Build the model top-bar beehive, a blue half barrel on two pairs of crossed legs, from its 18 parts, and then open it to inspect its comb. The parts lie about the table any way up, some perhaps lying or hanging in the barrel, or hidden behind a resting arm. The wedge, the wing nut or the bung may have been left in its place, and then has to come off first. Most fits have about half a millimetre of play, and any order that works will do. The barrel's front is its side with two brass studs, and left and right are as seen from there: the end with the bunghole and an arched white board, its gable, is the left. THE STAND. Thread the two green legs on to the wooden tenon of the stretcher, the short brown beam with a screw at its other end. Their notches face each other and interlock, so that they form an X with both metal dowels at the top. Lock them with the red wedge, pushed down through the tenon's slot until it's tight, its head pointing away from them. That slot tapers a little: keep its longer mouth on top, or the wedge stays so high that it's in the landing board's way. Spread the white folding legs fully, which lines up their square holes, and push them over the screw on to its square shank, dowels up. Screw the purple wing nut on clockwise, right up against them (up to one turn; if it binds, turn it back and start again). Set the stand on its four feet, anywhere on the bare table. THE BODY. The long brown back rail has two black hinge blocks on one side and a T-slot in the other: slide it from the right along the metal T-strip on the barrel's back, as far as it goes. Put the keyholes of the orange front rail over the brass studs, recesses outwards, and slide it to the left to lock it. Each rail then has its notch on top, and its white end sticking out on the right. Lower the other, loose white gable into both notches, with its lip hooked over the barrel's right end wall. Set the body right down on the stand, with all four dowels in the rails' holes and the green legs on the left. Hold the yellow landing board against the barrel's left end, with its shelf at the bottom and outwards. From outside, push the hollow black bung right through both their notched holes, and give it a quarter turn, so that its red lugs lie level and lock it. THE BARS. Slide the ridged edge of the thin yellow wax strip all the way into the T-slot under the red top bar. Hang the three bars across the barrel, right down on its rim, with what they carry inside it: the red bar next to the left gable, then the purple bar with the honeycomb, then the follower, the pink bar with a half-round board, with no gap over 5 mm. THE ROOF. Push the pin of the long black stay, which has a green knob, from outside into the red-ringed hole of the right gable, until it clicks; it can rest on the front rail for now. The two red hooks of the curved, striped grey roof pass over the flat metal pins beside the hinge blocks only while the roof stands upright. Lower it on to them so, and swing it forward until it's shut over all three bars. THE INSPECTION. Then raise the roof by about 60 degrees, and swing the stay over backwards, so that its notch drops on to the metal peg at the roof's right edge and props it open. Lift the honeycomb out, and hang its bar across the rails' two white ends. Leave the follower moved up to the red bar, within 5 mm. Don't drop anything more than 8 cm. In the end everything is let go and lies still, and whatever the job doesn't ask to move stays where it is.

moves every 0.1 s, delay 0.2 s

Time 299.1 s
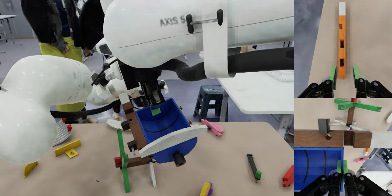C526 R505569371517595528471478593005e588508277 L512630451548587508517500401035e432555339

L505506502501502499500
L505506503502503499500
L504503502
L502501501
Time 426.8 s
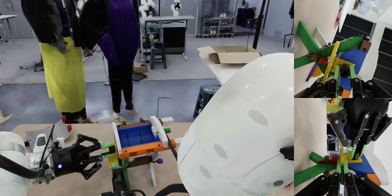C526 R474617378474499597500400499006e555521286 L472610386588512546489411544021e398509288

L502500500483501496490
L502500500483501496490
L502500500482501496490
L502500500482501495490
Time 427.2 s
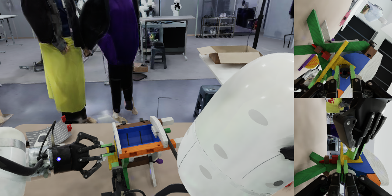C526 R474617378474499597500400499006e555521286 L472610386589517542484426566021e398508287

L502500500483501495490
L502500500483501496490
L503500500482501496490
L503500500482501495490
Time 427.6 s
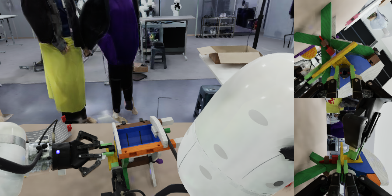C526 R474617378474499597500400499006e555521286 L472610386591521536479447582021e397508287

L503500500483500495490
L503500500483501495490
L503500500482501495490
L503500500482501495490
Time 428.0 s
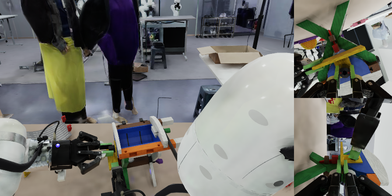C526 R474617378474499597500400499006e555521286 L472610386592523531476472593021e397509288

L503500500483501495490
L503500500483501495490
L503501500490501497490
L503501500
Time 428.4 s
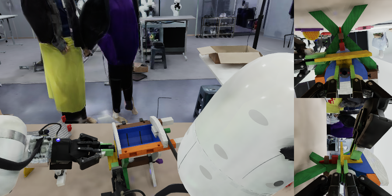C526 R474617378474499597500400499006e555521286 L472610386594524525475496597021e397509289

L502501500
L502501500
L502501500
L502501500
L502501500
L502501500
L502501500
L502501500
L502501500
L502501500
L502501500
R500500500500500501514 L502501500500501500514
R500500500500500501510 L502501500500501500510
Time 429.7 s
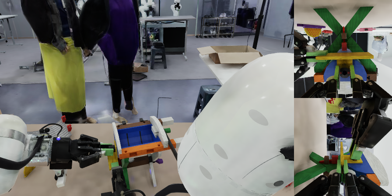C526 R474617378474499597500400499006e555521286 L472610386594523524475502597021e397509290

R500500500500500500510 L502501500500500500510
R504500503
R505500504
R505500504
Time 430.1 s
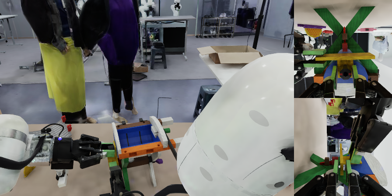C526 R473617377473499596501400499016e555521286 L473611386594523523476502597031e397509291

R505500504
R503500502
R502500501
R502500501
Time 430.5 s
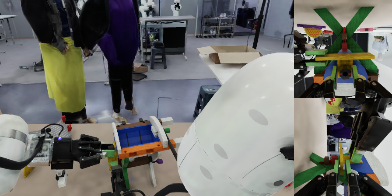C526 R473617378473499596501400499016e555521286 L473611386594523523475502597031e397509291

R502500501
hold
L499499500
hold
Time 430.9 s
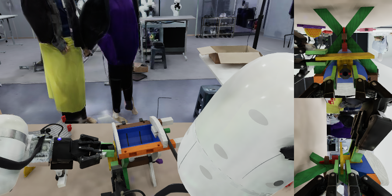C526 R474617378474499597501400499016e555521286 L472610386594523524475502597031e397509290

R502500494 L493498498
R503500489 L489498496
R504499487 L488497496
R503498493 L494498497
R503499496 L496499498
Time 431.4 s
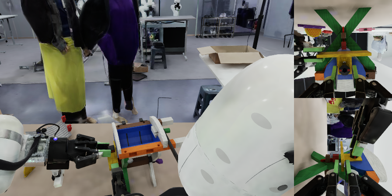C526 R474617375474499597501400499016e555520286 L469610385594523524475501597031e396509289

R502500495 L495498498
R503500492 L493497497
R503499492 L493498497
R503499493 L493499497
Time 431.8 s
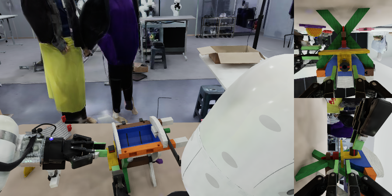C526 R475617373474499597500400499016e556520285 L467609385594523524475501597031e395508287

R502499495 L496499499
R501499498 L499499499
hold
hold
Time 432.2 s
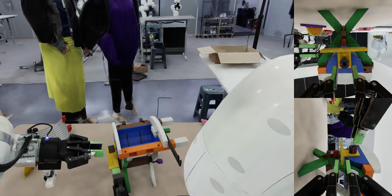C526 R476617371474499597501400499016e557519283 L465609384594523524475501597031e395508286

hold
R488480490503500502500
R476461480506500504500
R469452473507500505500
R472457476506500505500
R477456481506501505500
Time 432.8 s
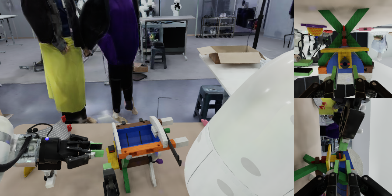C526 R467604364474491596506400492016e559518281 L465609384594523524475502597031e395508286

R479451480506502506500
R484448480505504508500
R488448483505506508500
R496447490504509509500
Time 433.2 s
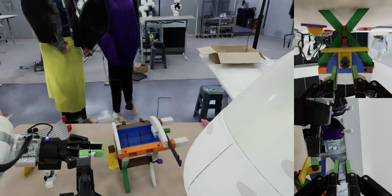C526 R459583355478480595516403483016e561516277 L465609384594523524475502597031e395508286

R502445494503511511500
R512449503501513512500
R518454510499514512500
R526464519498516511500
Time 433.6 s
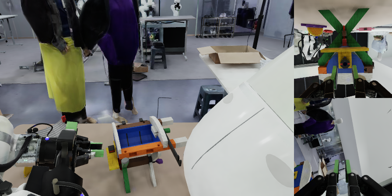C526 R460560353496473596528407475016e563515275 L465609384594523524475502597031e395508286

R529469522498516510500
R528480522498514509500
R526488520497512507500
R524491519497510506500
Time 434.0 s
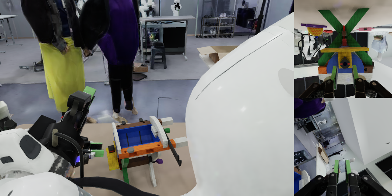C526 R472546362522477595536412470016e564515276 L465609384594523524475502597031e395508286

R525492519498510506500
R527494520498511506500
R528497521497511506500
R515499513498506504500
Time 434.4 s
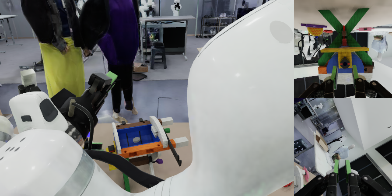C526 R484543370539483590539414467016e564514278 L465609384594523524475502597031e395508286

R516500512498506504500
R523502513498509505500
R530500521497511506500
R518500515498507503500
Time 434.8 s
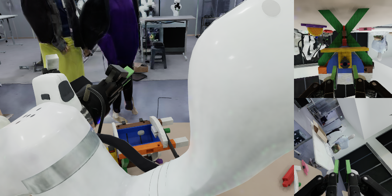C526 R494542376551489585540416465016e565515280 L465609384594523524475502597031e395508286

R517503512498506503500
R523505513498508504500
R531504520498511506500
R520503514498507504500
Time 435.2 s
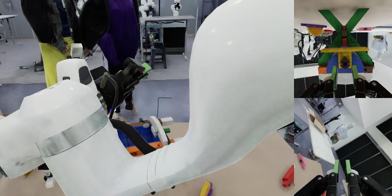C526 R504543383561495579541417463016e565515282 L465609384594523524475502597031e395508286

R518505510498506503500
R523508511498508504500
R532508517497510505500
R520505513498507504500
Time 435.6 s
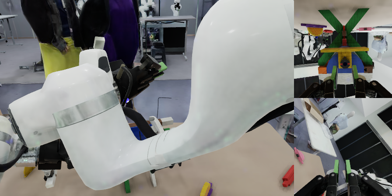C526 R515545388570501571541418460016e566515284 L465609384594523524475502597031e395508286

R518507509498506503500
R524510510497508504500
R533511515497510505500
R521506512498506504500
